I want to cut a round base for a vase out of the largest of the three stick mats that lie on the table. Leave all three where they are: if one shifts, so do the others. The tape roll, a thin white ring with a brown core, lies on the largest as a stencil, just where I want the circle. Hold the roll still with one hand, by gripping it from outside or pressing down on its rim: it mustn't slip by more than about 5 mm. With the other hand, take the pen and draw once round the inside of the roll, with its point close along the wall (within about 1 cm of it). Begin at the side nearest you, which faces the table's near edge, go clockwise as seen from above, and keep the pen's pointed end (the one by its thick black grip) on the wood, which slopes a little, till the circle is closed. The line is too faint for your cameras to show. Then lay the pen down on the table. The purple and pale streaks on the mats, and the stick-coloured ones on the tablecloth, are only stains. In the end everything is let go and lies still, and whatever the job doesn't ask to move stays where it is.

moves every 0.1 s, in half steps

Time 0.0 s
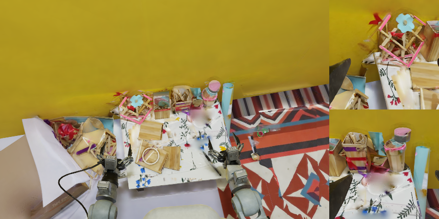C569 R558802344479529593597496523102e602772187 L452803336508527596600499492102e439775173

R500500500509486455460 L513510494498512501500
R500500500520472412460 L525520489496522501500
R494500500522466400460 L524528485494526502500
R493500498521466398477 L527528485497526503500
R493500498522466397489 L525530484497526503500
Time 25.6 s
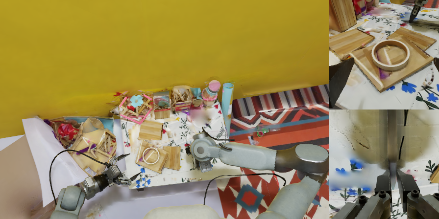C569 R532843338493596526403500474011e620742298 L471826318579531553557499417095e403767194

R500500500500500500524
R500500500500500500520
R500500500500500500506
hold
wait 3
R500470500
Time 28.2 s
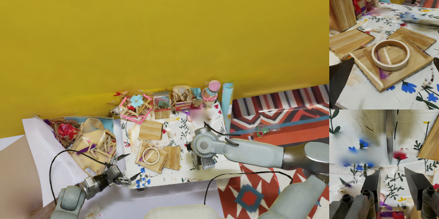C569 R532827338493596526403500474032e623736298 L471826318579531553557499417095e403767194

done
